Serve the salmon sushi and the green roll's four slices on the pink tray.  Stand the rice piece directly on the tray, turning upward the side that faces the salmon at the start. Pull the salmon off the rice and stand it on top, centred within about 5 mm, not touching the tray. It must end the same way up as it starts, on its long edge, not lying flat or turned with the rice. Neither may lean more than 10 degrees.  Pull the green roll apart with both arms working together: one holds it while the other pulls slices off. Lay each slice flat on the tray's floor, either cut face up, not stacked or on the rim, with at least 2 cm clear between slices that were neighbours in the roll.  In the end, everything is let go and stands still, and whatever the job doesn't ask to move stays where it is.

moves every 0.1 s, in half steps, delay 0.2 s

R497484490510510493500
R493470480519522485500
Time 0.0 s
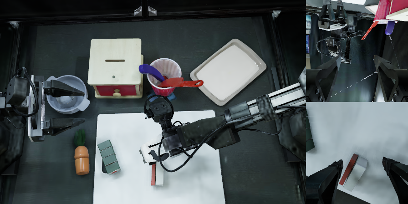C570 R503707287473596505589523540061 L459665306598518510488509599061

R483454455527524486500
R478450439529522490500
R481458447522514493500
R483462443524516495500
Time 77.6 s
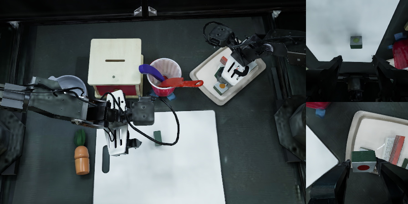C570 R550696343469595509558511581036 L489690298551586503492501600057

R519492549487510481490 L446476495
R524492562483510475490 L434480496
R525494560483510477490 L442484497
R528500564481512475490 L454490497
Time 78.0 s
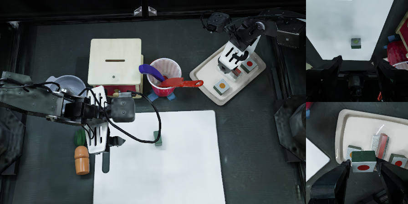C570 R553694350482598502563510577036 L479683298551586503492501600057

R532506568480512471490 L458496496
R525504554485510477490 L470498496
R527516552483510477490 L484502497
R529526552480512473490 L494508498
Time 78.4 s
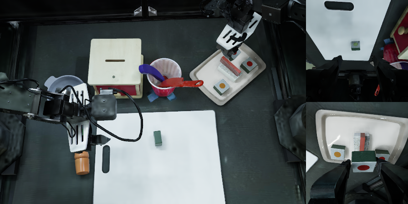C570 R558695360498600492569507572036 L471680298551586503492501600057

R526522544483510479490 L496510498
R526524536485510479490 L498508498
R522528527485510481490 L498508498
R523532525485512481490 L498506498
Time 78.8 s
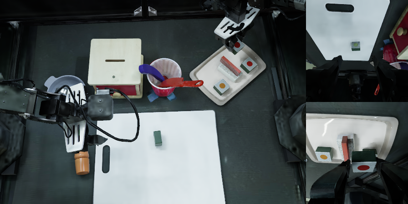C570 R562699367512598481572505569036 L470680298551586503493501600057

R519520521491510485490 L500506498
R511518515496506492490 L500506500
R506518508 L500506498
R504518508
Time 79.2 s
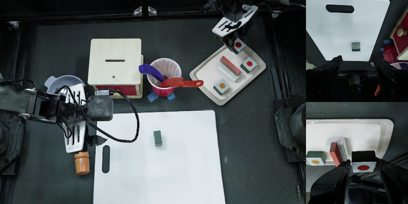C570 R565704370521594473575502566036 L470680297551586503493501600057

R502516506
R504516502
R506518500
R506518500
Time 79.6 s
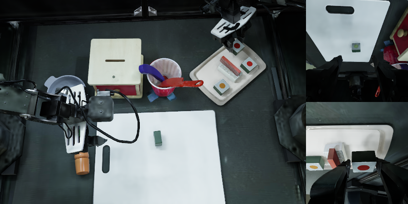C570 R564707371521594474575502566036 L470681297550586503493501600057

R508514500
R508508496
R510504497
R510502499
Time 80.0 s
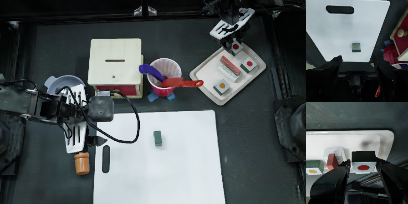C570 R564709371521594474575502566036 L470681297550586503493501600057

R508502498
R506502498
R506502498
R506500500
R504500498
hold
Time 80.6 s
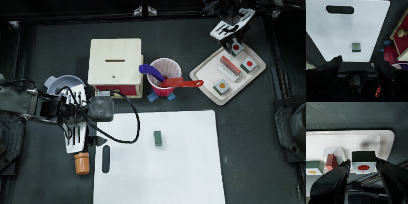C570 R565709371521594474576501565036 L470681297550586503493501600057

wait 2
R502516502
R502534504
R500536504
R502528504
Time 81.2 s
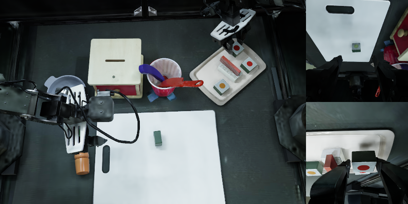C570 R565711371521594473576501565036 L470681297551586503493501600057

R500516502
R500508502
hold
hold
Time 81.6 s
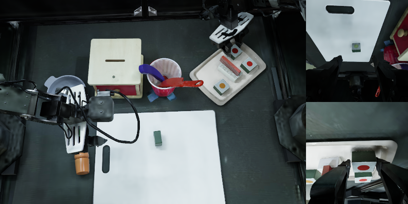C570 R565715371521594473576501565036 L470681297551586503493501600057

R502500500500500500514
R502500500500500500510
R500500500500498500507
hold
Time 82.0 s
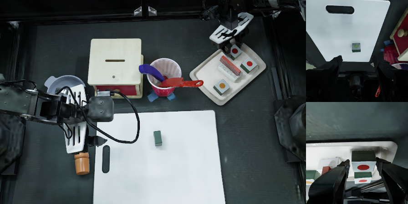C570 R565715371521594473576501565042 L470681297551586503493501600057

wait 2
R498488500
R498474500
R498446500
R494420502
R480412497513496515511
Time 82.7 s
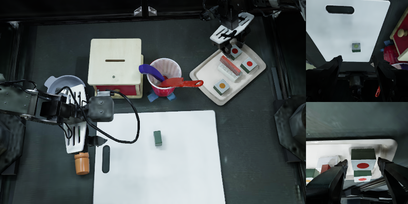C570 R566714370522593472576501565045 L470681297551586503493501600057

R467416488522488527511
R458434466528486536506
R453448449530484538500
R450464433528484538500
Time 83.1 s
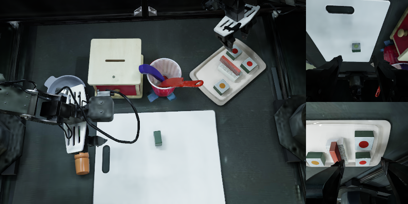C570 R564701369514597480574503567055 L470681297551586503493501600057

R452476429528484538500
R467488448519490525500
R471500448517490523500
R470508438518490527500
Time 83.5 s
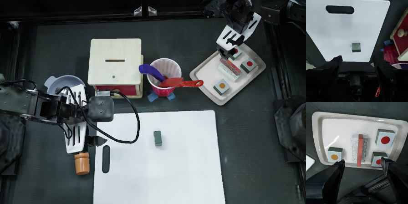C570 R557696359494600497566506575055 L470681297551586503493501600057

R471506448515492525500
R469510446515490525500
R470516438516490529500
R475514446515490523500
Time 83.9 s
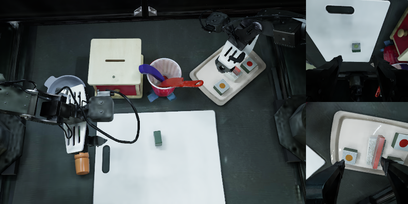C570 R552697350480598506561508579055 L470681297550586503493501600057

R475516442514488527500
R476522436516488531500
R479516451513490523500
R477516447511486525500
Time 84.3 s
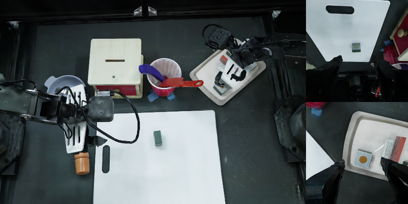C570 R549700341464592513555509583055 L470681297550586503493501600057

R479522443512486531500
R474524430514480539500
R472522426514476539500
R468518430514474539500
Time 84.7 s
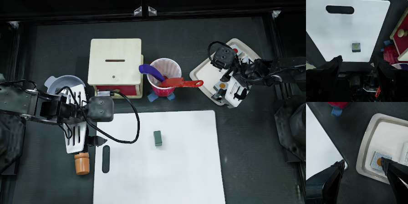C570 R545703332448583517546511588055 L470681297550586503493501600057

R468516434512476535500
R460514436512474533500
R455510439512472533500
R445508439510470533500
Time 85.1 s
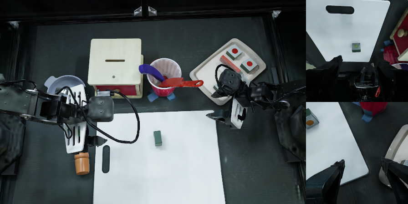C570 R539705320427567514528512595055 L470681297550586503493501600057

R439506438510468531500
R460508456507478518500
R450502459507478520500
R437504454509474525500
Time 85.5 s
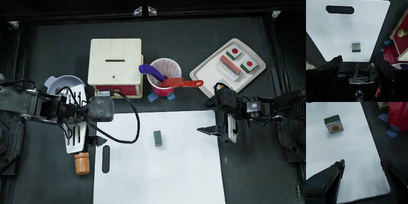C570 R531706311415552504510508599055 L470681297550586503493501600057

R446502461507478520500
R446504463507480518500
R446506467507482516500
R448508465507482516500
